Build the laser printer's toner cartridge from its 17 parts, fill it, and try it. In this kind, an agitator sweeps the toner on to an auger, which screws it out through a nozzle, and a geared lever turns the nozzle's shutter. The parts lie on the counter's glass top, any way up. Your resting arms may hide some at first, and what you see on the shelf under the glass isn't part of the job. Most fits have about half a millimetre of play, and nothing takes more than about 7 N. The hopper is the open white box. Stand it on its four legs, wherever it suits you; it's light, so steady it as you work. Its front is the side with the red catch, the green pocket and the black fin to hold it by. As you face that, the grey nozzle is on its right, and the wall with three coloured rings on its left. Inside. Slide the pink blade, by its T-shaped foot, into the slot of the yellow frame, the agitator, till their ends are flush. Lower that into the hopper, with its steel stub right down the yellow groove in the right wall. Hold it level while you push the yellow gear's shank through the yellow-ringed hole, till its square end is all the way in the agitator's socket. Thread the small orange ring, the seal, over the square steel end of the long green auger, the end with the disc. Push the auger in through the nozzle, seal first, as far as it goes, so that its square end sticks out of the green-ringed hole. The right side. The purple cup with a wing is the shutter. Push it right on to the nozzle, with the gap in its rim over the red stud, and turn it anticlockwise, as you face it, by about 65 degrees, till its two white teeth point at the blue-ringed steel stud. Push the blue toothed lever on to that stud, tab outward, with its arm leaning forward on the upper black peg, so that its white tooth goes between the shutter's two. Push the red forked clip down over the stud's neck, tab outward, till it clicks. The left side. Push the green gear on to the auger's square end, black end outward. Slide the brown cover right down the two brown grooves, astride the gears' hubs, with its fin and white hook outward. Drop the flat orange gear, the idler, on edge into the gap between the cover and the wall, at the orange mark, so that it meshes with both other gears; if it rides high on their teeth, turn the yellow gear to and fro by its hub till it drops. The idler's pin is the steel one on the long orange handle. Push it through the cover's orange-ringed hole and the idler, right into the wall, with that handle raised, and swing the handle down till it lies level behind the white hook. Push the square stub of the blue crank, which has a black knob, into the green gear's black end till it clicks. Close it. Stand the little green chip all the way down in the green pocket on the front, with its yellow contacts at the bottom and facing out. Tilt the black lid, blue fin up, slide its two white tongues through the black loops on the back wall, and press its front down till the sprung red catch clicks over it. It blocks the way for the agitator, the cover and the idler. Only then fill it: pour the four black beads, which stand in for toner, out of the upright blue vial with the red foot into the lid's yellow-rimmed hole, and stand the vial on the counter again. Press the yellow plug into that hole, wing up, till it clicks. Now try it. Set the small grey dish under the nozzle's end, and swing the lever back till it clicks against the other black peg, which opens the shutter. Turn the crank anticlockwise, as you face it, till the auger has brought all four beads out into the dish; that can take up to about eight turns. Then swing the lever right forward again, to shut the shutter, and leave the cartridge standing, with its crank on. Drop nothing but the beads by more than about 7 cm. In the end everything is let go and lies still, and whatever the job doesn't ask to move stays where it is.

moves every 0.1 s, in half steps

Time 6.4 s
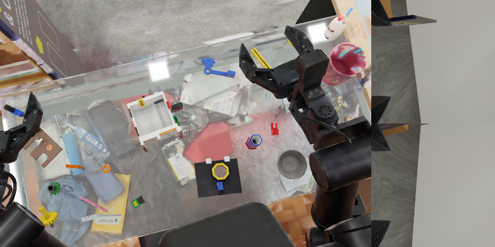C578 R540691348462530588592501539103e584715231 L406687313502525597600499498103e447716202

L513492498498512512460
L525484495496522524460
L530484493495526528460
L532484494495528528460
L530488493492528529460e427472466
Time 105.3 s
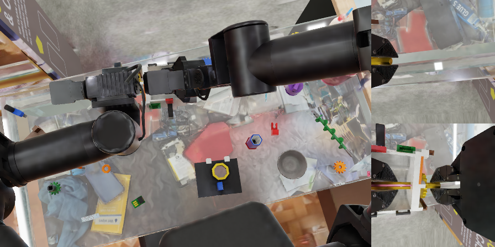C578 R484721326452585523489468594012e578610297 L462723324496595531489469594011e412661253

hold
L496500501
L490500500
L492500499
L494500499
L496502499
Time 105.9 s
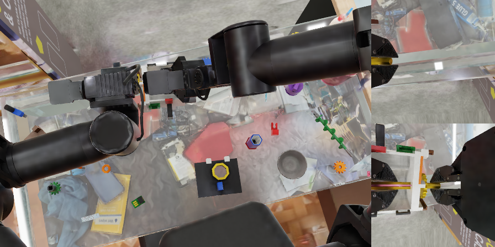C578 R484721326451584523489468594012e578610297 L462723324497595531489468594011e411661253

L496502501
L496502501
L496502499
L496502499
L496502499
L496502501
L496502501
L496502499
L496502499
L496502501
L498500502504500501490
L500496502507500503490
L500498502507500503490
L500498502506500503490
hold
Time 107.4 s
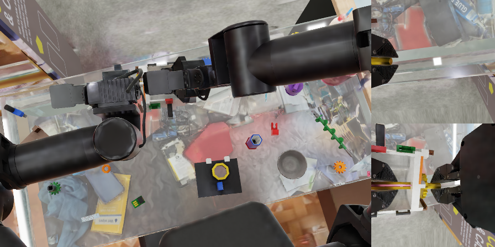C578 R484721326452584523489468594012e578610297 L462723324495593535490464593011e411661253

L500500502500500500490
L500500502496500499490
L500500502492500499490
L500498502492500499490
L500496502494500499490
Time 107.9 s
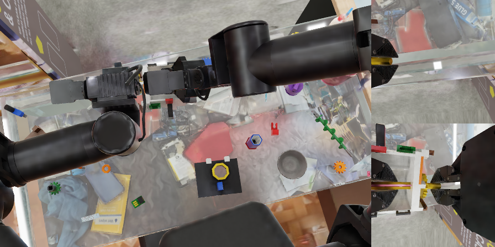C578 R484721326452585523489468594012e578610297 L462723324495595531490469594011e412661254

L500496500e501486506
Le501488504
L502496502504500501490
L502498502508500501490
L502500502510500502490
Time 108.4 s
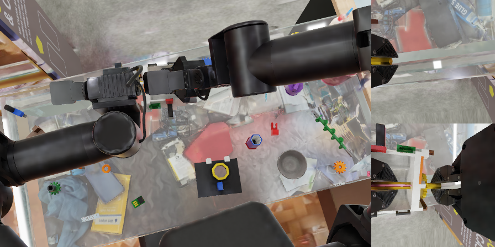C578 R484721326452585523489468594012e578610297 L462722324495594533490467594011e412660254

L502500502510500502490
L502500502506500501490
hold
L502500502498500500490
L504500501494500499490
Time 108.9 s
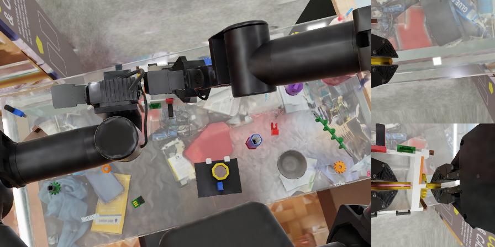C578 R484721326452585523489468594012e578610297 L462723324494594535490465593011e412660254

L504498501
R496498497
hold
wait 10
L496500501
L492500500
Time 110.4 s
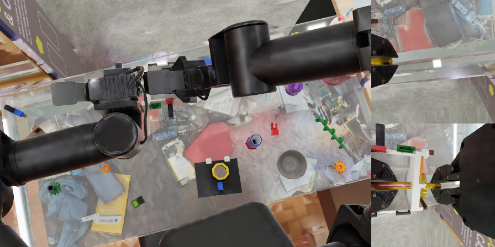C578 R484721326452585523490468594012e578610297 L462722324495594533490466594011e412660254

L490498500
L490500500
L492500500
L494502501
L494502501
L494502501
L494502501
L494502501
L494500501
L496500501
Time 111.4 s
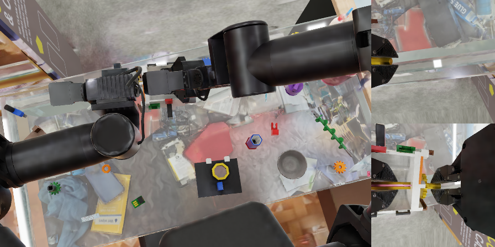C578 R484721326452584523489468594012e577610297 L461722324495594533490466594011e411660253

hold
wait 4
L498502500489500496490
L500504500475498491490
L502502500483498495490
R501498504 L510500502
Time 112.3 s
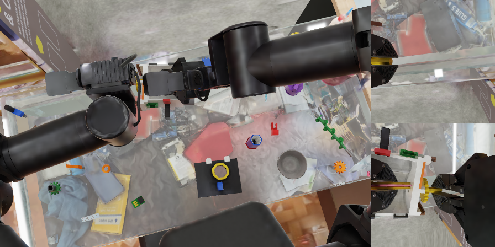C578 R484721325452585522489469594012e577610297 L461723325498597524488476596011e412659255

R501498506 L513502494
R501498506 L516502493
R499498506 L511502494
R499498506 L509502494
R501498506 L505502493
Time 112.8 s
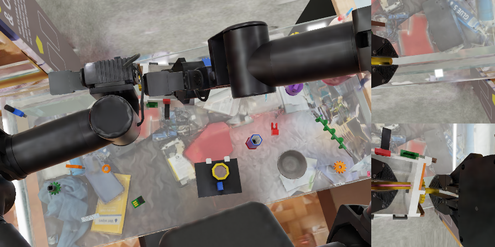C578 R484722325452585522489469594012e577610297 L462723325498597524488476596011e413659255

R501498506 L505502493
R499498506 L505502493
R499498506 L505502493
R501498506 L505502493
R501498506 L503502493
R499498506 L503502493
R500498508 L503502494
R500498508 L503502494
R500498508 L503502494
R500498508 L503502494
R500498508 L503502494
R501498506 L503502494
R499498506 L503502494
R499498506 L503502494
R501498506 L503502496
R501498506 L503502496
R499498506 L503502496
R499498506 L499502496
R501498506 L495502495
R501498506 L493502497
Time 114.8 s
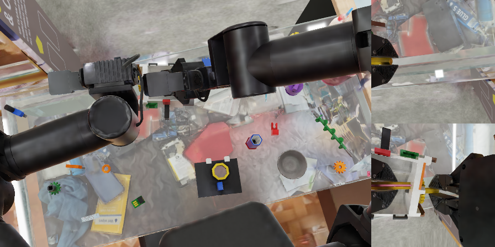C578 R483721325451585522489469595012e577610297 L462722324498597524489476596011e412659255

R500498508 L491502496
R502498509 L489504496
R504500509 L487504495
R504500509 L488504498
R504500509 L492504499
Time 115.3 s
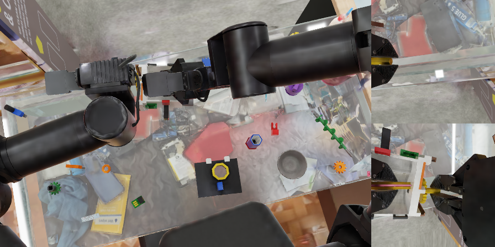C578 R483721324451585521489469595012e577610297 L461722324498597524489476597011e411658254

R504500509 L494504497
R504500509 L494504497
R504500509 L494504499
R504500509 L494504499
R504500509 L494504497
R503500507 L494504497
R501498504 L496504499
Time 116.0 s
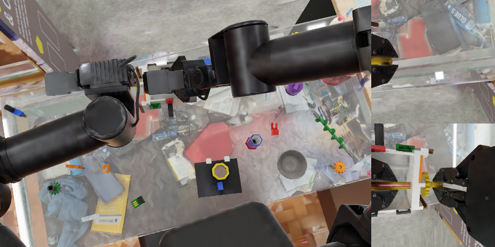C578 R484721326452584523490468594012e577610297 L461723323499597523489477597011e411658254

R499500496 L495502505
R499500496 L495502505
R499500494 L495500505
R499500494 L495500505
R499500494 L495500507
R499500494 L495500505
R499500494
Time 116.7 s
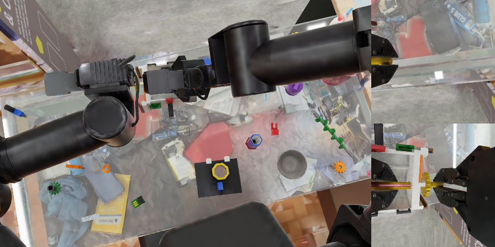C578 R484721326452584523490468594012e577610297 L460723323498597523489477597011e411659254

R499500494
R499500494
R499502496
R500504498 L500500500498500498490
R500506498496498499490 L500500498497500495490
R500506500 L500500498497498495490
R500504502
R500504500
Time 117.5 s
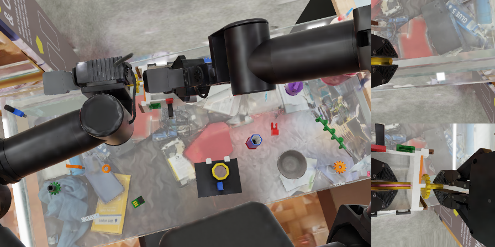C578 R484722326452585521489470595012e577610297 L460723323500598522488479597011e411659253

hold
hold
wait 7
R500500500500500502490
L502500500
L506500501
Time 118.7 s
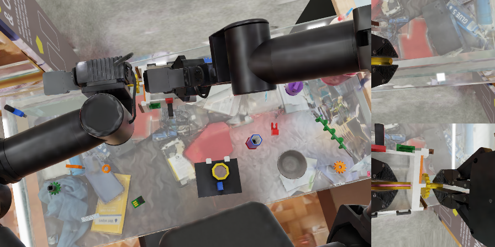C578 R483722326451585521489470595012e578610298 L461723323501598521488479597011e411659253

L506500501
L506500501
L508500501
L510500502
L510498502
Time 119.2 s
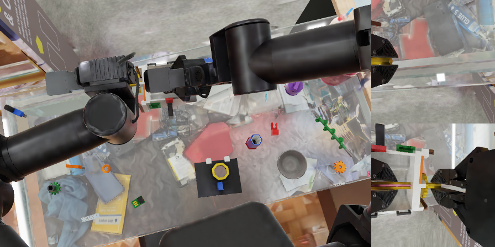C578 R484722326451585521489470595012e578610298 L462723324500598521487479597011e412659254

L512498502
L510498500
L510498500
L508498500
L508498500
L508498500
L508498500
L508498500
L508498500
L508498500
L508498500
L508498500
L508498500
L508498500
L506498501501504496508
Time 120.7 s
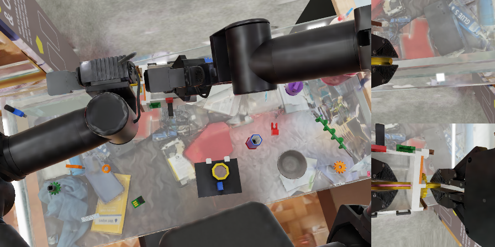C578 R484722327451584522489470595012e578610298 L462723324500598521487479597011e412660254

L502498500501504492500
L502498500502504488500
L500502500502502490500
L498502500502502490500
L500502500502502490500
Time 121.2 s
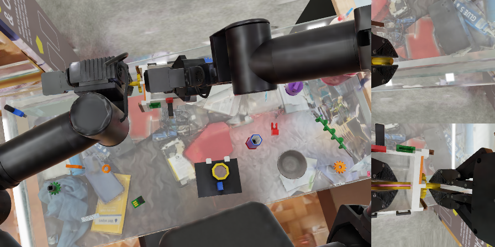C578 R484722326451585521489470595012e578610298 L463723324510597522488479597011e409663250

L500500500500502492500e494528480
L500500500500502492500e496528481
L500504500501498494500
L500504500
hold
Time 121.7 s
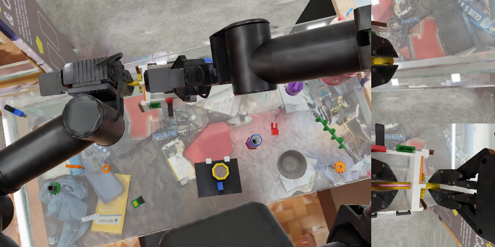C578 R484722326451585521489470595012e578610298 L463723324514596523488479597011e408667248

L504502501
L504502501
L502502500
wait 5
L504502501500502498504
L508502501
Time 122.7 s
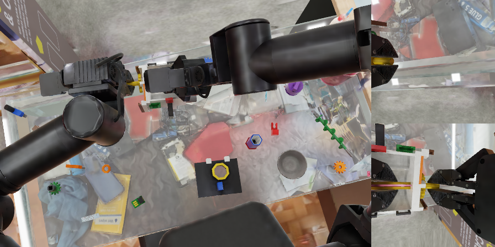C578 R484722326451585521489470595012e578610298 L464723324514596523488479597011e408667248

L508502501502500500500
L510500502
L512500502504502501500
L514498503
L508498501
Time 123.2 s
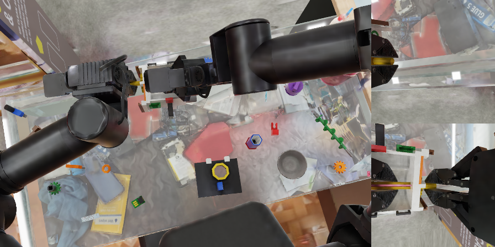C578 R484722326451585521489470595012e578610298 L465723324514596525488477597011e409667248

hold
hold
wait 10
R500500500500500500514 L504498501502500498514
R500500500500500500506 L504498501502500498508
L498500500500500500505
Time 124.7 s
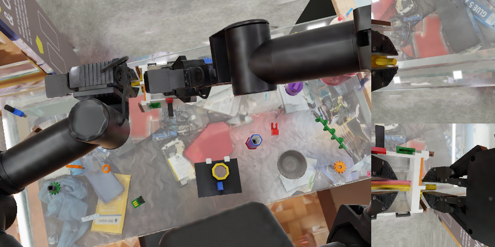C578 R484722326451585521488470595018e578610298 L466723324515596525489476596019e409668248

R501498504 L494498501
R501498504 L494498501
R501498504 L494498501
R501498504 L494500501
R501498504 L494500501
L496500501
L496498499
L496498499
L496498501
L496500501
L496500501
L496500501
L496500501
L496500501
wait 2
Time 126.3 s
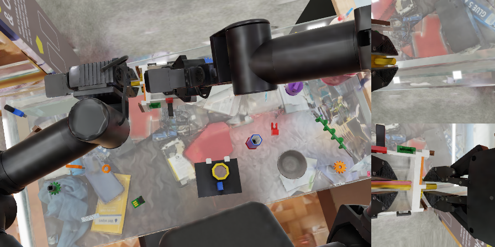C578 R484722326451585521489470595018e578610297 L466723324514596525488476596019e409667248

R502490498500500500504 L492470490500502502518
R507478497 L487442481502504502518
R507484495 L489452494504502503513
R505482493 L485472491504514511500
R508478491 L483478481507526518500
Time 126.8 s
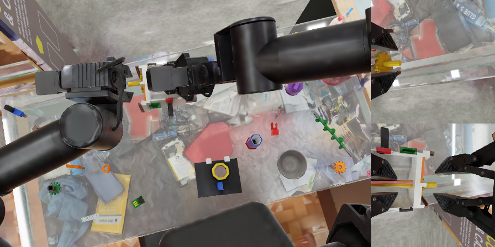C578 R486718326451585522489470595021e581608296 L464715321511596526498474597036e406662247

R508472491 L475476479508530522500
R510472492 L475480479508532522500
R512470490 L475482481508532522500
R516468491498500502500 L475482479508530522500e472452474
R522468490495502505500 L477482479508530522500e474450475
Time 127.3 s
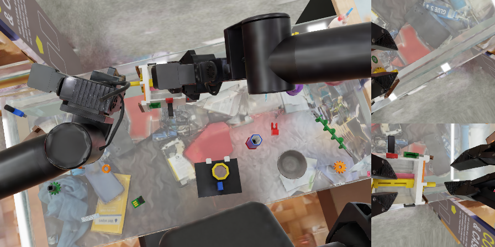C578 R489710324450584521490470595021e586604293 L458711315501595530531471590036e399653240

R530472490493504507500 L476478485510532522500
R537474489490506508500 L478480486510532520500
R537474489490506510500 L481484484509530518500
R537474489490506510500 L482486486509532516500
R537474487490504508500 L484488487509534516500e478468457
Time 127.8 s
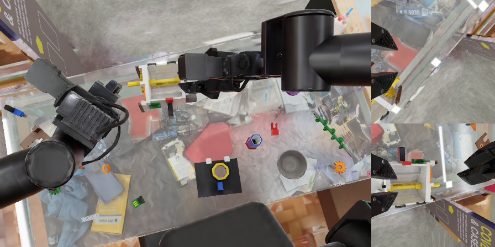C578 R498703322445582516496478597021e601604287 L454707311495592539562472573036e393647231

R537472489490504508500 L484490487510532514500e480470455
R539474489490506508500 L485488491512532514500
R541476489490506508500 L487490491512534512500
R539478487490506508500 L490494490510534510500
R541480489492508509500 L487494491510534510500
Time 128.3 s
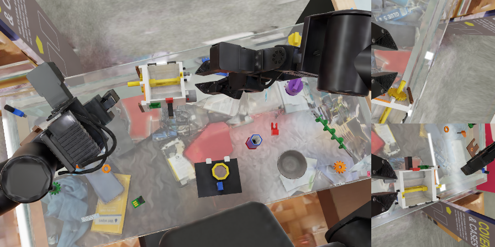C578 R508697320439578513503486599021e616608279 L452705308499587549585476546036e389643220

R541482487492508509500e562536465 L491496492510534510500
R541484487492508509500e560540463 L491496494511532508500
R541484487492506509500 L491498494511534508500
R543488488493506507500 L489498496510534510500
R543490488493508507500 L491496496508532510500
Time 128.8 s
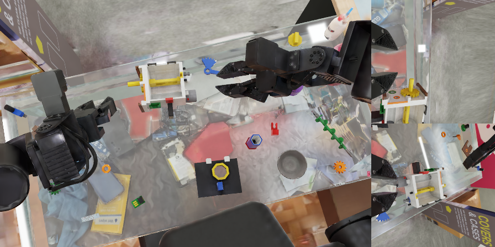C578 R519694317435575512510494599021e630619269 L451705307509583555597481513036e387642210

R541492487493508507500 L493496495509534508500
R541492487493508507500 L493494497511534508500
R541494487495508507500 L489494496511534508500
R539494487495510507500 L493494495511534508500
R539494487495510507500 L491494496511532508500
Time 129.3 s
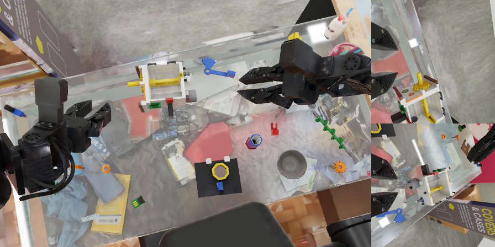C578 R531694314433573513519500598021e640638258 L449705305521579558597489479036e386641204

R539492489497508507500 L495494495511534508500
R537490489497508507500 L493494495511534508500
R537492487497508506500 L495494495511534508500
R539496485495510503500 L495496493510534510500
R541498485495510503500 L498496491510536510500
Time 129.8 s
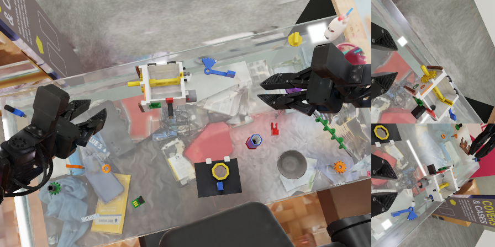C578 R542693312431571516527505596021e641661248 L448704304533576556585501448036e386641199

R543498486495510503500 L498496491509536508500
R544502484495510503500 L498496491509534508500
R544502484496510501500 L498496491511534508500
R542502482494510501500 L500500490509536508500
R544502484496510499500 L500504488507536507500
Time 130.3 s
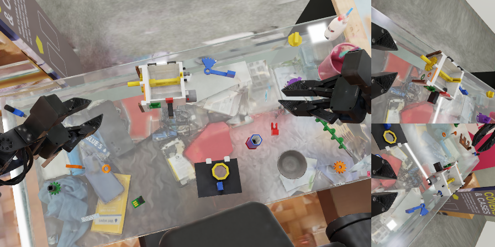C578 R553692308432570519535509593021e641669237 L447703302545574550562514423036e386642194

R544502484496510499500 L498502489509536508500
R545502480494510499500e503496450 L496504489509534508500
R544504482494510499500e506490448 L496504489509534508500
R545506480496510499500 L496504489509534508500
R545508480496510497500 L494504489506534509500
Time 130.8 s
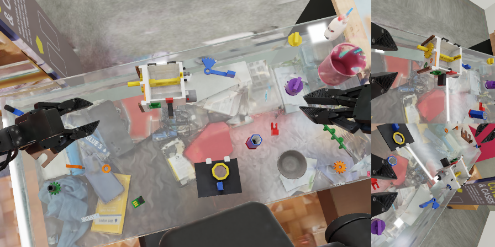C578 R565693304434571523544511589021e641670225 L446703300553574540533526409036e386643193

R545510480494510497500 L494504489506536509500
R543510480494510499500 L498502491509536508500
R543514478494510499500e498484445 L498504491509536508500
R541516477494510497500e499478443 L496504491508536510500
R543520478493510497500 L496504491508534510500
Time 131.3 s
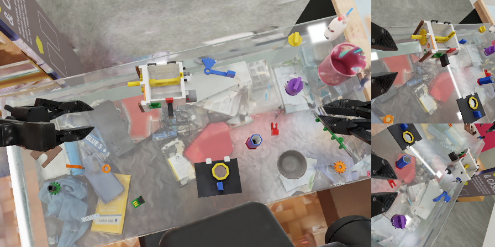C578 R576695300437573526551514585021e639668212 L445703298558576528498536407036e386644197

R541520477494510497500 L498502491508536510500
R539524477494510497500 L498504489508536510500
R535526476494508497500 L498506491508536510500e500514531
R533528478494508497500 L498510487506536511500e502516533
R533528478494508497500 L503518484504534511500
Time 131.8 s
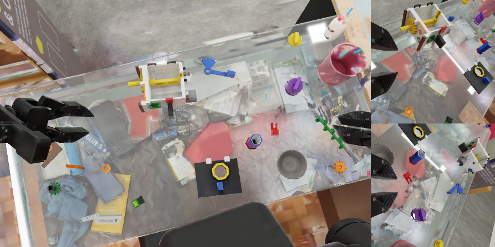C578 R585701295442576529559515580021e636667201 L444703295557580515465541416036e386645204

R531530475494508497500 L503518484506534513500
R531532475494508497500 L503514486507536516500
R529534475493508497500 L503516484507536516500
R529534477493508497500 L505516485507534516500
R529534477494506497500 L505518483507534518500
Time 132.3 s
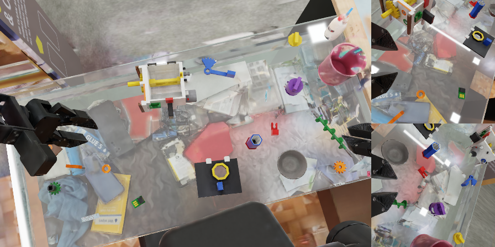C578 R593709291446579530565516575021e632664192 L445708290548588504435538435036e387646212

R529534477494508497500e486478467 L506520481506534520500
R527534475493508497500 L506524479506532520500
R529534475493508497500 L509526475506532522500
R529534475494508497500 L511530474506534522500
R529534475494508497500 L513530474506534522500
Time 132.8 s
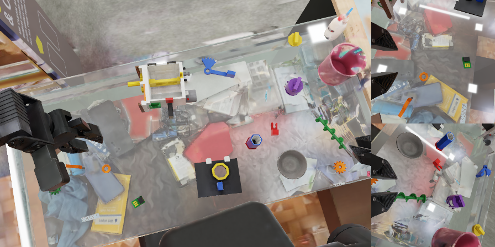C578 R601717286451582531570516569021e629661185 L446715285530595498413527459036e388647217

R529534477494508497500 L511532472506532523500e505516517
R529534477494508497500 L514532470506532523500e505518517
R517520485496504499500 L514520480502520511500
R515518487496504499500 L510516481502518511500
R517520485496504497500 L503520482503520515500
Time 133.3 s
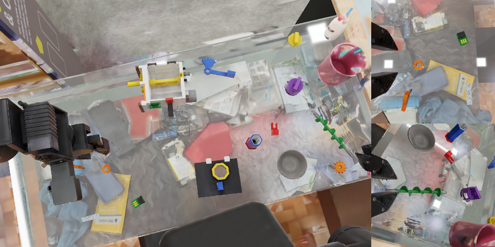C578 R607723282455584531574516565021e626659181 L447722280513599498403513480036e389649220

R517520485496504497500 L510520480502520513500
R510512490 L507512487501512506500
R508510491498502500500 L506510489501510506500
R510512492498504500500 L504512491502510509500
R510512490 L506512489500512508500
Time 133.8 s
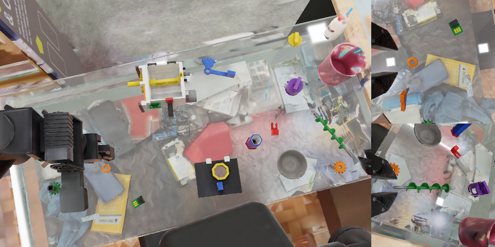C578 R610726280457584531576516563021e625659179 L448725277506600499401505490036e390650222

R508510491498502500500 L504510489501510506500
R508510491 L504510489501510506500
R508510491496502499500 L504512489501510506500
R508508491 L504510491501508506500
R503504494 L501504492
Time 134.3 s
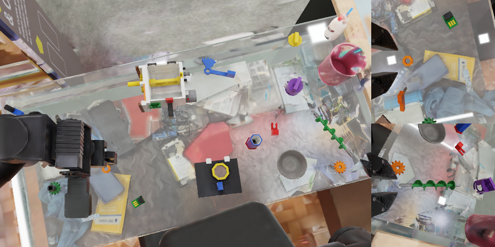C578 R612728279457585531577516561021e625659179 L449727276500600500400500497036e390651224

hold
hold
hold
R488510510498500502500
R478516520495500503500
R475514524
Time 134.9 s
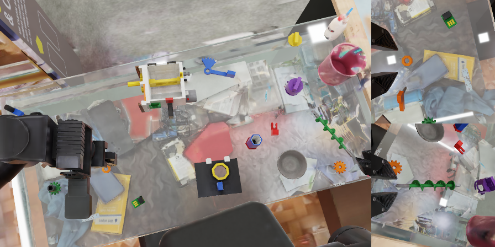C578 R610730281457585529577519560021e627660182 L449727275500600500400500497036e390651224

R483512517
R486512512498498502500
R488512510
R492510511
R493510507
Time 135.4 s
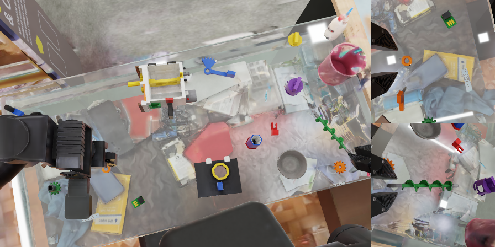C578 R607733283456585528577520561021e629662185 L449727275500600500400500498036e390651224

R493510507
R493512505
R495510505
R497504504
hold
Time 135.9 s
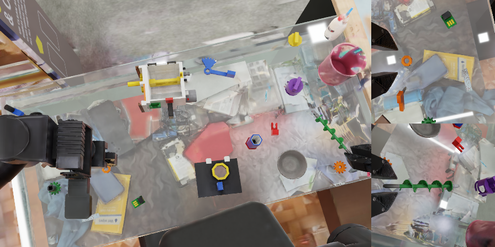C578 R605736284456585528577520561021e629663186 L449727275500600500400500498036e390651224

hold
hold
R500498502500500500479
R500498502500500500479
R500500502500500500487
R500500502502500500495
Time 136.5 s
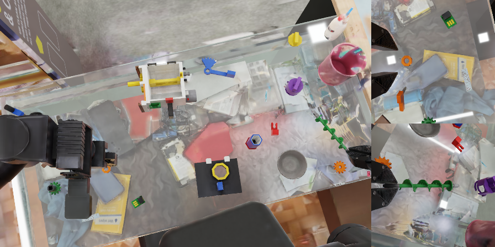C578 R605736284456585528577520561007e629663186 L449727275500600500400500498036e390651224

R500500500500500500495
R500500498500502502495
hold
hold
hold
